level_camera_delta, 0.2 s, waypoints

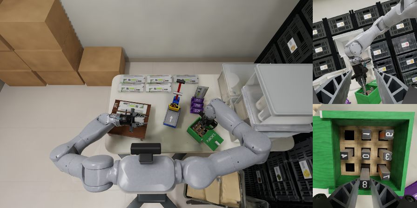R 340 1118 447, -1 100 0, -68 0 73, 14. L -55 940 402, 97 -22 -8, -2 26 -97, 33. Camera 1212, 0 88 48, 100 -1 0

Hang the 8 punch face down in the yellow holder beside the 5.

R496480501501500501486 L500500500500500500501
